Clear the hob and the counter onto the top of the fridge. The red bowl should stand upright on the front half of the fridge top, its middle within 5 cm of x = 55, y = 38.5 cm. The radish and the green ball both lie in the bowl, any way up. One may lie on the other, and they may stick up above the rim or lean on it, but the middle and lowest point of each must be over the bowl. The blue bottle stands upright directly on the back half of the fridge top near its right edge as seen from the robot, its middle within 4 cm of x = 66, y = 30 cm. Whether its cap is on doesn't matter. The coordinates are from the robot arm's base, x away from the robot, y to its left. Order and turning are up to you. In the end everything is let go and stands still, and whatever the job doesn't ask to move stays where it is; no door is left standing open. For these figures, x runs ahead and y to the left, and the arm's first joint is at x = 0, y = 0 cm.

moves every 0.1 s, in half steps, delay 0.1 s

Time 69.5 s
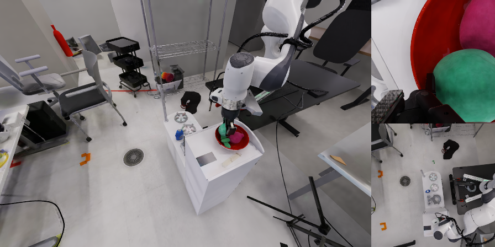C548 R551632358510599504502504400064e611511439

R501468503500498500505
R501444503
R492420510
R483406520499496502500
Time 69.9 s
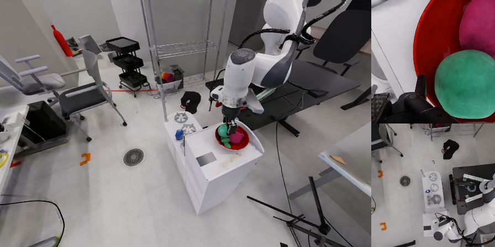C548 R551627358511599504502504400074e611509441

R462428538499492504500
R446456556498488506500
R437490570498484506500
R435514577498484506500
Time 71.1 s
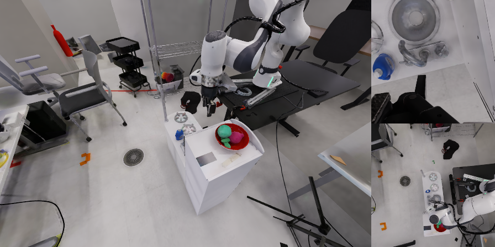C548 R528625384504600502519501402074e607504452

R441556557497480510500
R441564552496480511500
R442572548496482511500
R445578547496482511500
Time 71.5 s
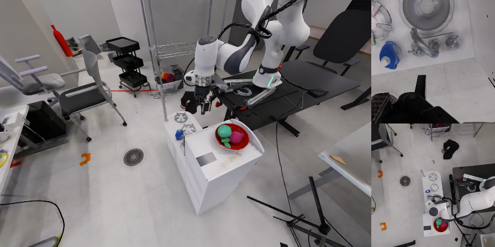C548 R521632394501600500527500404074e603505454

R445582545497482510500
R446584543497482510500
R446584541497482510500
R447584539494482511500
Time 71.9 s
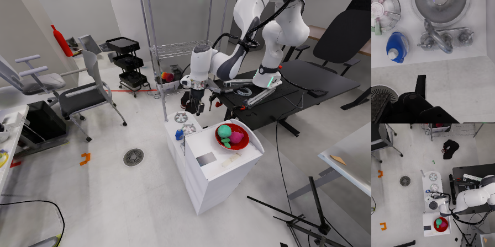C548 R514644403497600499534500406074e597509455

R447584539494482511500
R450584538494482511500
R450584538495482509500
R450584538495482509500
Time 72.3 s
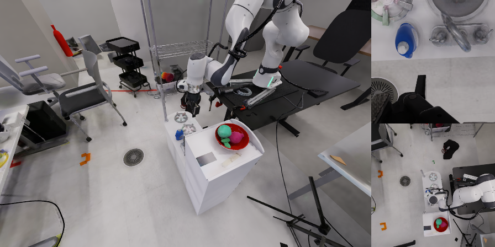C548 R509654410495600497540500408074e592514456

R446584537495482509500
R443584534494482511500
R439584533494482511500
R437586532494482511500
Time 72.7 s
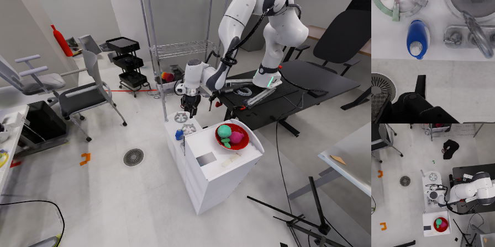C548 R505664418492600496547500412074e586521459

R436586534494482511500
R436588534494482511500
R438592530494484511500
R441594525495486509500
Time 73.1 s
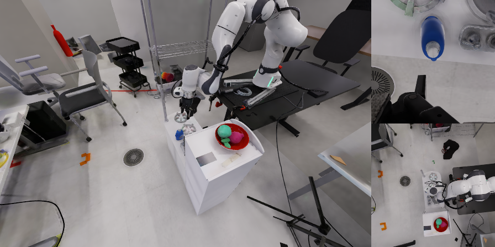C548 R499675426490599494553500415074e580529463

R452574512495488509500
R459570503495490509500
R463564496496492507500
R468560496498494508500
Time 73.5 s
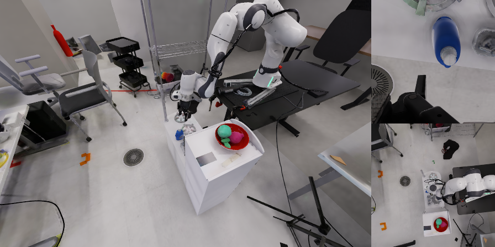C548 R496685430489599492556499417074e576538466

R471548493498494508500
R473544493498494508500
R475542494498496506500
R475540494498496506500
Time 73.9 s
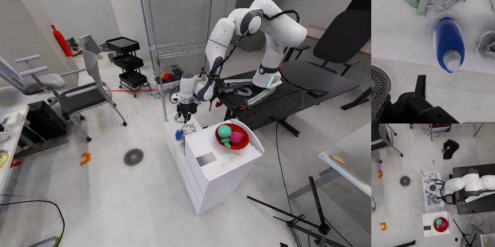C548 R495690430489599491557499418074e574543466

R477538494498496506500
R477534494498496506500
R478534495498496506500
R478534495498496506500
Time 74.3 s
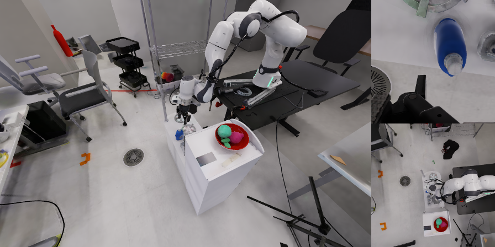C548 R494693430489599491557499418074e574546466

R478534495498496506500
R480530496498496506500
R480526496498496506500
R480520496498496508500
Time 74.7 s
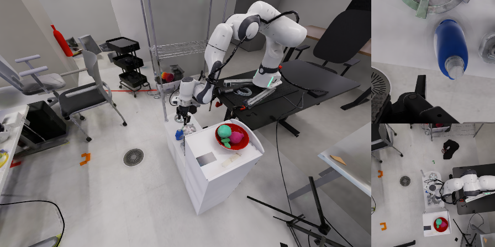C548 R494696430489599491557499418074e574548466

R480516496498496508500
R480516496498496506500
R482516496498496506500
R485516495
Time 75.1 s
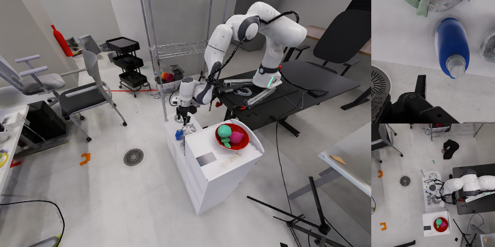C548 R493696430488599491558500419074e573549466

R490512497
R495508496
R497502497
hold
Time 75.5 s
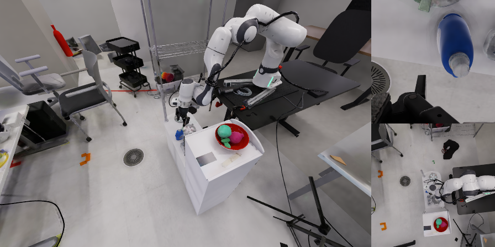C548 R492698430486599490559500419074e573552466

R500494500
R502496501
R504496501
R504496501
